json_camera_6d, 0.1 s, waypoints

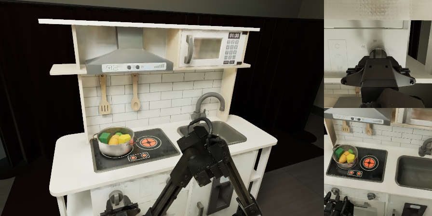R -122 263 555, -37 -20 91, -93 11 -35, 32. Camera 403, 4 -92 -39
{"arm": {"position": [-0.122, 0.263, 0.555], "rotation": [0.035, 0.974, 0.224, -0.929, 0.115, -0.352], "gripper": 0.032}}

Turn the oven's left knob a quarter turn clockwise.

{"arm": {"position": [-0.126, 0.263, 0.562], "rotation": [0.031, 0.980, 0.198, -0.931, 0.100, -0.351], "gripper": 0.032}}
